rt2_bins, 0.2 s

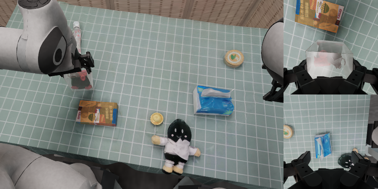R 330 -258 312, -1 -1 -100, -100 2 1, 85. L 357 310 143, 0 0 -100, -34 94 0, 78. Camera 28 23 827, 38 6 -92, 16 -99 0

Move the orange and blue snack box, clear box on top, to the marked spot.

0 124 150 120 130 130 139 0 129 132 129 128 128 141 142
